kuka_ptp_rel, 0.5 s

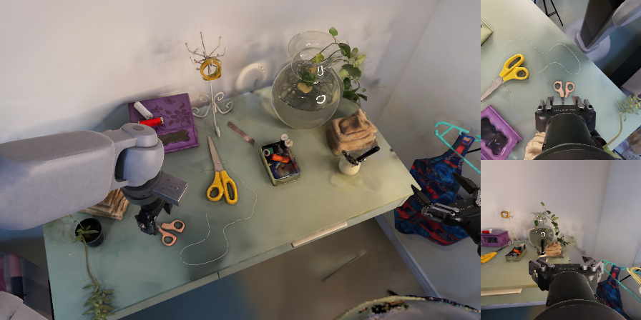R joints -105 58 71 133 42 -33 -23, 422 -341 129, 93 26 -26, 27 -96 0, 102. L joints 102 49 -46 -116 -38 12 52, 373 265 31, 1 0 -100, -90 43 -1, 55. Camera 38 94 846, 52 -2 -85, -3 -100 0

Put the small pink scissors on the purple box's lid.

L: PTP_REL {A1 1.67, A2 -0.19, A3 0.21, A4 -0.22, A5 0.73, A6 0.58, A7 -1.89}
L: GRIP(48.7)
